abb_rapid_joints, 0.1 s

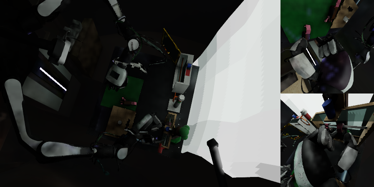R joints -34 -73 97 -58 47 -92, 610 -157 111, 86 -8 -51, -8 -100 2, 23, tips 19 96 72, 20 48 77, 16 74 8, 35 72 0, 52 73 -14. L joints 23 -65 67 107 -57 -4, 317 55 61, -42 6 -91, -14 -99 -1, 37, tips 33 -100 70, 30 -37 71, 21 -72 11, 36 -69 -3, 50 -67 -14. Camera 531 -268 1162, -7 25 -97, 97 26 0
T_ROB_R: MoveAbsJ [-33.9,-73.4,96.8,-57.6,47.4,-92.1], vmax, fine, tool0;
T_ROB_R: g_MoveTo 22.5;
T_ROB_R: Set_thumb [19.3,96.1,72.4];
T_ROB_R: Set_index [20.1,48.0,76.6];
T_ROB_R: Set_middle [15.9,74.3,8.5];
T_ROB_R: Set_ring [35.2,72.4,-0.4];
T_ROB_R: Set_little [51.5,73.1,-14.1];
T_ROB_L: MoveAbsJ [23.0,-65.0,66.9,106.9,-56.6,-4.4], vmax, fine, tool0;
T_ROB_L: g_MoveTo 36.5;
T_ROB_L: Set_thumb [32.5,-100.2,69.6];
T_ROB_L: Set_index [30.2,-36.6,71.0];
T_ROB_L: Set_middle [20.5,-71.8,11.5];
T_ROB_L: Set_ring [35.6,-69.5,-3.0];
T_ROB_L: Set_little [50.1,-67.5,-14.4];

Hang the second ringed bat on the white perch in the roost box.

T_ROB_R: MoveAbsJ [-33.9,-73.4,96.8,-57.4,47.4,-92.2], vmax, fine, tool0;
T_ROB_R: g_MoveTo 27.9;
T_ROB_R: Set_thumb [19.3,96.2,72.4];
T_ROB_L: MoveAbsJ [24.5,-65.2,66.7,105.9,-56.2,-2.5], vmax, fine, tool0;
T_ROB_L: g_MoveTo 41.8;
T_ROB_L: Set_thumb [32.5,-99.9,69.5];
T_ROB_L: Set_index [30.3,-37.5,70.7];
T_ROB_L: Set_little [50.0,-67.5,-14.5];
